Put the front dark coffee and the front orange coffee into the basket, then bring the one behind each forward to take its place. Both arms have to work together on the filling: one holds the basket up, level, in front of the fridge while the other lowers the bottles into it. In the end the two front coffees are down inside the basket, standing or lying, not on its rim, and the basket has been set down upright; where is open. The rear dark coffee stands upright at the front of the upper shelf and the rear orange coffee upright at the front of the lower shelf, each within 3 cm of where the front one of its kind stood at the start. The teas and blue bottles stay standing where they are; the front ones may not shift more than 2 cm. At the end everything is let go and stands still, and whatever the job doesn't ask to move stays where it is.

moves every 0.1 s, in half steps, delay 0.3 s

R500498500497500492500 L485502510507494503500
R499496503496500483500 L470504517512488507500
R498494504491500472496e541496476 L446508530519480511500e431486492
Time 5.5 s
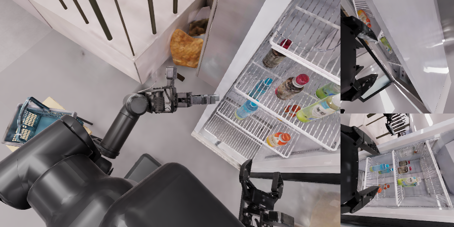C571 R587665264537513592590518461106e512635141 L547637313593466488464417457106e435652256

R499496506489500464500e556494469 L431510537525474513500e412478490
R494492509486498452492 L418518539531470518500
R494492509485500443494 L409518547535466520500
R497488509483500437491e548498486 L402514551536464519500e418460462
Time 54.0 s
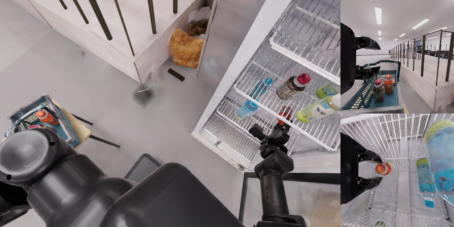C571 R645713314559545567530411534051e573636211 L357664290451516586509599486058e382571218

R504498502492500505460
R504494502500500500460
R502500499500500500460
R502502499500500500463
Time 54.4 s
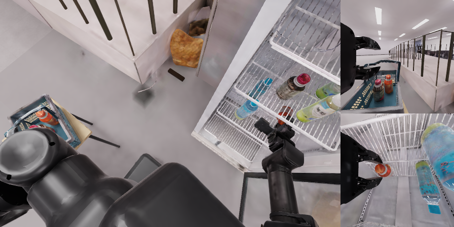C571 R646712316554558562538418543041e576633211 L357664290451516586509599486058e382571218

R501502497500500500463
R501500497500500500463
R497490495506500494490
R495484489513500487490
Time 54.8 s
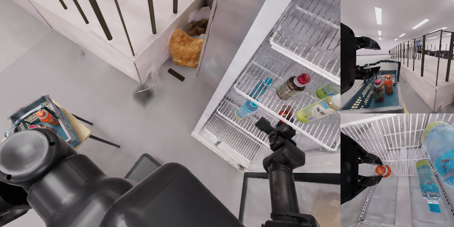C571 R646712316554557562538418543038e576633211 L357664290451516586509599486058e382571218

R485486481524506496490
R479488475530510506490
R477498468537518524490e488524445
R474506464541524538490e482524447
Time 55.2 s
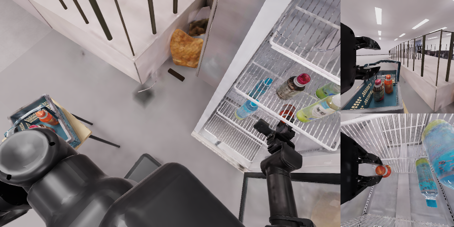C571 R644709315557548566534412534038e575636206 L357664290451516586509599486058e382571218

R471506462547526543490
R468508459552528547490
R470512453553530549490
R469510456553530549490
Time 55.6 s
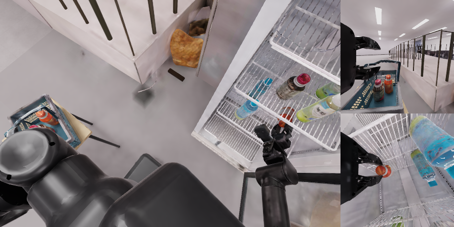C571 R639709308558541571558418500038e570641195 L357664290451516586509599486058e382571218

R472518456549528554490
R476524459546526556490
R483524463540524555490
R483530466536524553490
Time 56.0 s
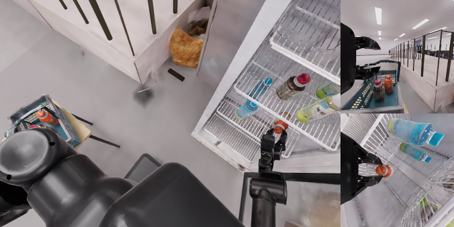C571 R632711300558535573579454459038e561647188 L357664290451516586509599486058e382571218

R491530475511518543490
R494538483486510538490e520494480
R500526493471504533490e548486493
R496532498461498528490
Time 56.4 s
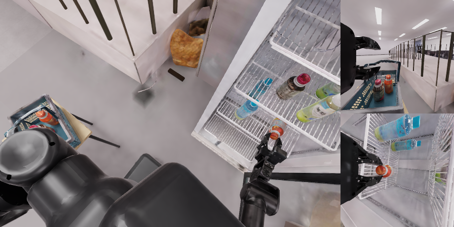C571 R628718294555542572580496440039e555649185 L357664290451516586509599486058e382571218

R499520506466498525490
R502518506469498522490
R504514502478500517490
R504510502485502510464
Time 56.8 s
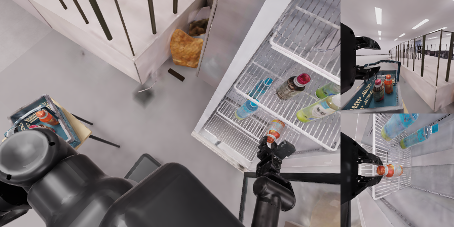C571 R628724292546566560579500439038e561647186 L357664290451516586509599486058e382571218

R501508497492500505464
R501506497497500502465e513494501
R500504496
R501504494
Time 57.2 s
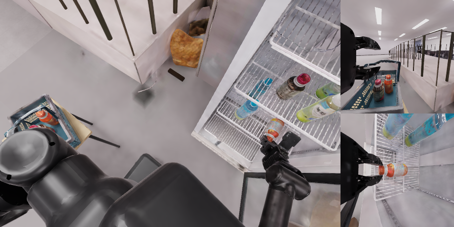C571 R628726293538579549579500439036e566644194 L357664290451516586509599486058e382571218

R501504497
R501504497
R500504496
hold
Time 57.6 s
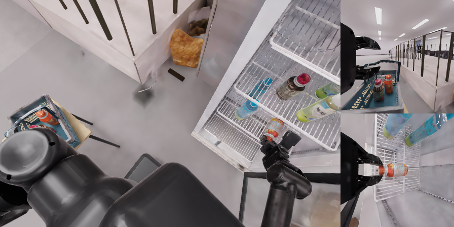C571 R628727293537579549579500439036e568643194 L357664290451516586509599486058e382571218

hold
R493480490506500494490
R485460481511498491490
R480456477507488481490
R482460476503478472490
R470464472498468463490
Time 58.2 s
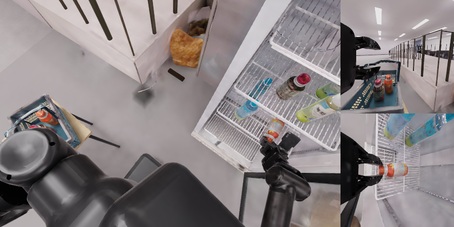C571 R626724291539576551580499440036e567644188 L357664290451516586509599486058e382571218

R462464467492462458490
R463464476483458449490
R467464483475456440490
R466466488472456439490
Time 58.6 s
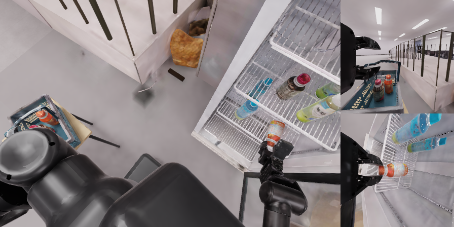C571 R622716284547566558587475458036e568643174 L357664290451516586509599486058e382571218

R470468491471456438490
R472466494473458436490
R470468494471458438490
R471468492469456437490
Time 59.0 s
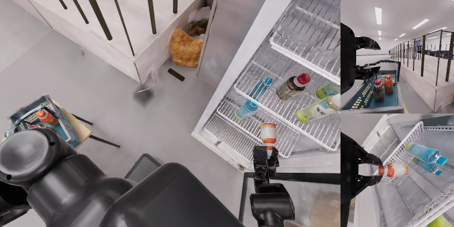C571 R618710279557554561572431494036e574638166 L357664290451516586509599486058e382571218

R473470491469458437490
R488474500462460441490
R501478509455462446490
R523472516454466444490e546464537
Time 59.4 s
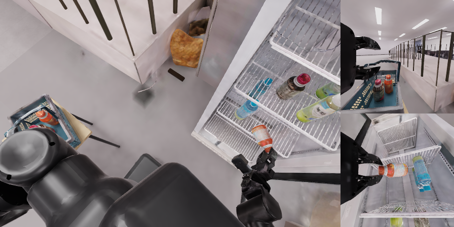C571 R615703276561540568527408529036e582632166 L357664290451516586509599486058e382571218

R529480515450468444490e542462539
R533482514447468444490
R536480515447468444490
R534480516448470446490
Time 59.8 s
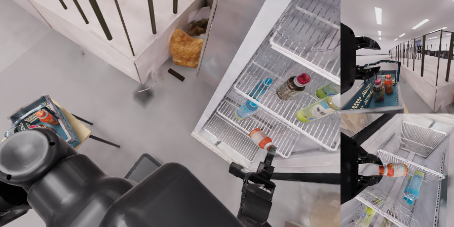C571 R617699278559541570480424562036e590624172 L357664290451516586509599486058e382571218

R534480516449472447490
R543484527453474461490
R550488537457476473490
R558490553462482489490e522456531
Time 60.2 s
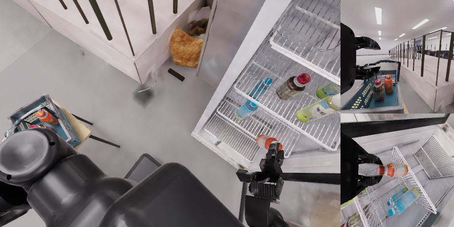C571 R623696281561544566442468575036e598615179 L357664290451516586509599486058e382571218

R560498563465486501490e515462545
R548494559477490505490
R539496546485494503490
R520516523493498500490
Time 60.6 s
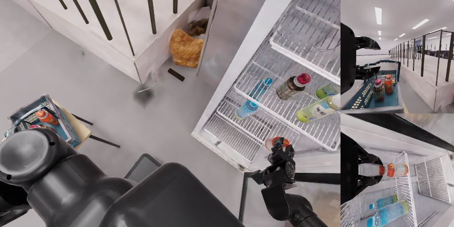C571 R633699288555559559429497570036e603606186 L357664290451516586509599486058e382571218

R510520515
R500518504
R498506501
hold
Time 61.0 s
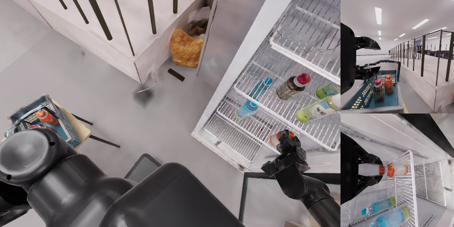C571 R639700295553563556427500569036e603604193 L357664290451516586509599486058e382571218

R497500502
R497500502
R497500502
R497500502
R497500502
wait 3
R498500501500500500521
R498500501500500500521
R500500500500500500518
R500500500500500500507
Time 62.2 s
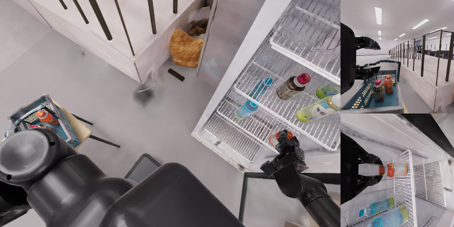C571 R639701295553563556427500569037e603605194 L357664290451516586509599486058e382571218

hold
hold
hold
hold
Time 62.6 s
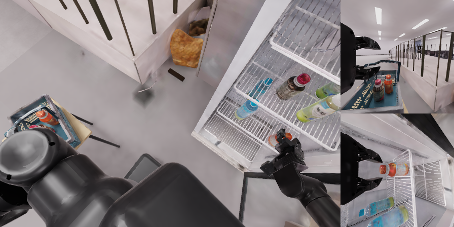C571 R639701295553563556427500569055e603605193 L357664290451516586509599486058e382571218

R486494485
R472490471
R458488453
R448486446
R443488442
R443486442
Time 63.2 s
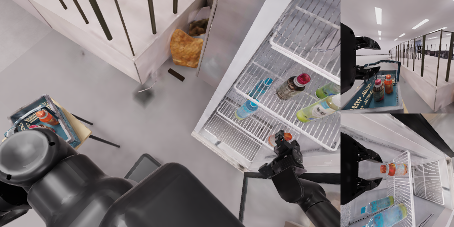C571 R634699290554563556428500569055e604604188 L357664290451516586509599486058e382571218

R456490455
R467494467
R483496485
R495502492
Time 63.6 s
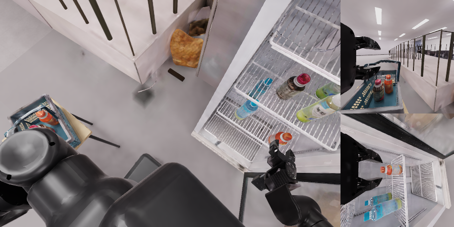C571 R623696279554563556427500569055e604602180 L357664290451516586509599486058e382571218

hold
hold
hold
hold
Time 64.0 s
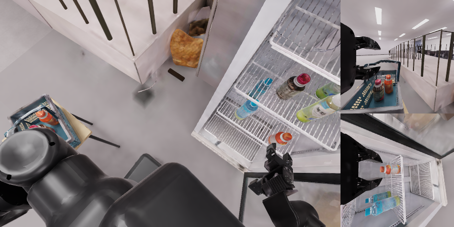C571 R621695277553563557427500569055e604601177 L357664290451516586509599486058e382571218

hold
hold
hold
hold
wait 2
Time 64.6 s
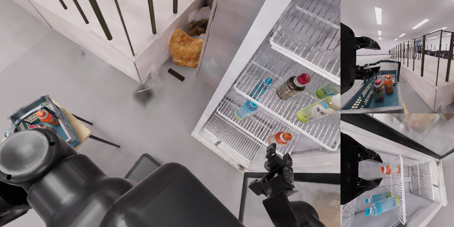C571 R621695277553563556427500569055e604601177 L357664290451516586509599486058e382571218

hold
hold
hold
hold
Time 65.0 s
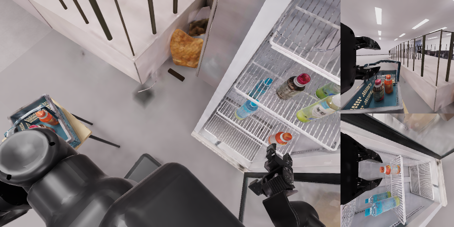C571 R621695277553563556427500569055e604601177 L357664290451516586509599486058e382571218

hold
hold
hold
hold
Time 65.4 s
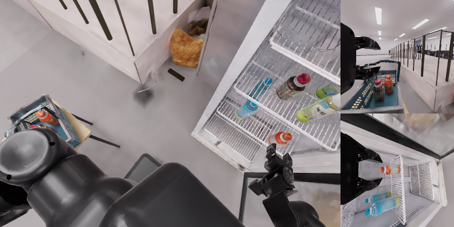C571 R621695277553563556427500569055e604601177 L357664290451516586509599486058e382571218

done
